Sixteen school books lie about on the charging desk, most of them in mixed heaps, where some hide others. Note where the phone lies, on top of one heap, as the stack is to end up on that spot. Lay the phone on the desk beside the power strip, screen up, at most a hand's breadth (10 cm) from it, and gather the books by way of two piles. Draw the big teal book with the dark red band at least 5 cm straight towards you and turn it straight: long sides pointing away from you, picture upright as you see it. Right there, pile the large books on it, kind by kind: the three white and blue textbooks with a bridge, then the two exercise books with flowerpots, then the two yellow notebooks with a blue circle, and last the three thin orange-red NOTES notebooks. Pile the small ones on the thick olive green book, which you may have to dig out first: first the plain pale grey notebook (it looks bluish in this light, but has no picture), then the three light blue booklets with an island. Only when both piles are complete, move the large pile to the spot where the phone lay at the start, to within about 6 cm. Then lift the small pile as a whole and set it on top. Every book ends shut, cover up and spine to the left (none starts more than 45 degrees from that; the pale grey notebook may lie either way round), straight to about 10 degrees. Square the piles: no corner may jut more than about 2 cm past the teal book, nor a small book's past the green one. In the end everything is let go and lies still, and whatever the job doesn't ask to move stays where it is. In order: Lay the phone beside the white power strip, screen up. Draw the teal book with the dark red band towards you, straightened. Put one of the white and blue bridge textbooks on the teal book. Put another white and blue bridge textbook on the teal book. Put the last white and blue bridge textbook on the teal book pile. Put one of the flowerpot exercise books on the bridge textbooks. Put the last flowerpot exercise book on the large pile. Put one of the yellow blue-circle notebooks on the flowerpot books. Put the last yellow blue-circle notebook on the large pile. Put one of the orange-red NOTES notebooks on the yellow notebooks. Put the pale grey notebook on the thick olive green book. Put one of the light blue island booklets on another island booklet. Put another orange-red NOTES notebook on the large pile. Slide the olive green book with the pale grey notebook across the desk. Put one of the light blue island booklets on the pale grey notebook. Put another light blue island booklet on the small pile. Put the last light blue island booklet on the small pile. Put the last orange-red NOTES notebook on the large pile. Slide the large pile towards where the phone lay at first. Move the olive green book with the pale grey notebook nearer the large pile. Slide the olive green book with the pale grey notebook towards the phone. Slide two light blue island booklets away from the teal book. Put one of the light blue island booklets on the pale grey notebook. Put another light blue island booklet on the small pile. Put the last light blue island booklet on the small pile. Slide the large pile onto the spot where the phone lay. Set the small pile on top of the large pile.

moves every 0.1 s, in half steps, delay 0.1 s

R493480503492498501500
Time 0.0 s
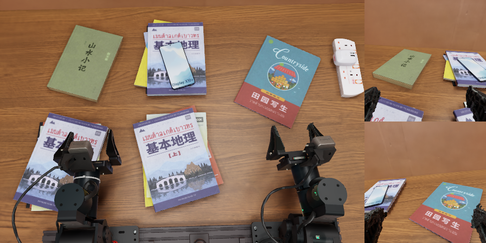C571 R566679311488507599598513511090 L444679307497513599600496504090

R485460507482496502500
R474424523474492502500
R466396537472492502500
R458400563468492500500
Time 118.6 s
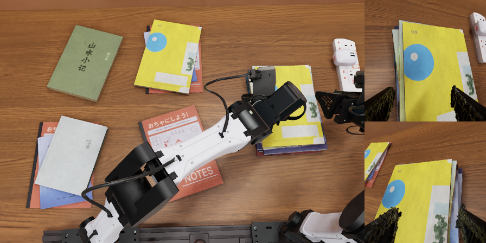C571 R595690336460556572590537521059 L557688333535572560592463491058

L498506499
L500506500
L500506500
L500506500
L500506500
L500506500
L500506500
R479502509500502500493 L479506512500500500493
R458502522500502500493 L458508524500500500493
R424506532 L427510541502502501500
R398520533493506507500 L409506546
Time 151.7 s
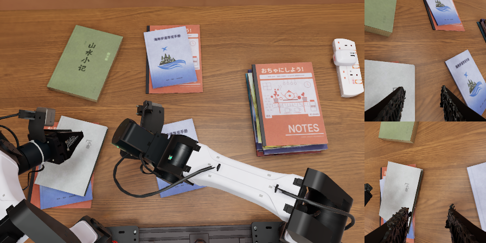C571 R462688303453578540586551501038 L426689308556561556583452471037

R380528472487512505500 L380496496531526505500
R375536468488512504500 L374506494530524509500
R393558471492510501500 L390532493527518510500
R410576475496508499500 L410556493522512511500
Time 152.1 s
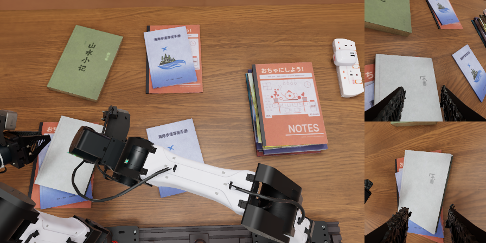C571 R440689298450579536583555496038 L406690306561557555579452461037

R450586487499508494500 L450564494517510507500
R476584495502508494500 L478560499513506502500
R493560503503508495500 L493538503512504501500
R502544501503508495500 L499522502510500497500
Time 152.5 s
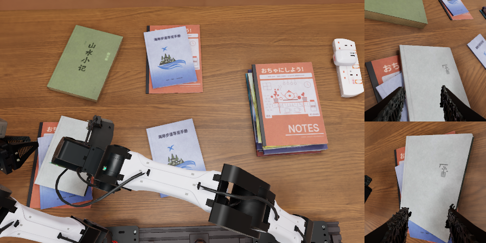C571 R433697297449579535583556493038 L399698306561557554579458455037

R506542499503506492500 L502514501506498495500
R507544497503506492500 L503512502506498495500
R507544497504506491500 L504512501505498493500
R508544499504504491500 L504512501506498492500
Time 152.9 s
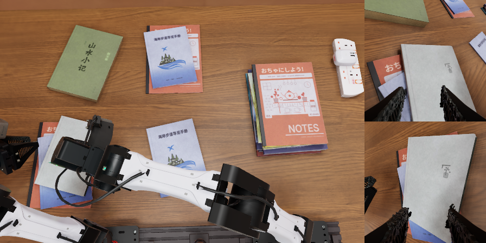C571 R433697297450579536583556493038 L399699306561557554579458455037

R510542497503504490500 L504510501506498492500
R507532497500502493500 L504504501506496495500
R503514500 L503500502505498496500
L503496502
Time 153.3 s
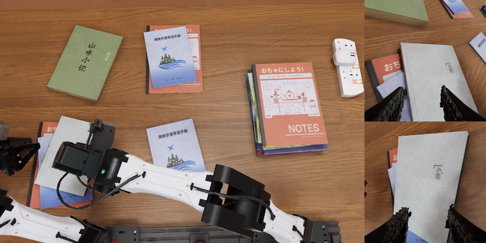C571 R434702297453580537585553492038 L399701305562555556578457455037

L500496503
hold
hold
hold
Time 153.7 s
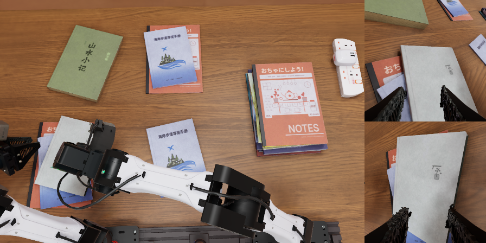C571 R434702297453580537585553492038 L399700306562554557578458454037

R503522502500496500500 L508522496498496499500
R507544505500492500500 L515544493498492499500
R511562505500488497500 L519560491497490498500
R511568505500486497500 L517560493496488495500
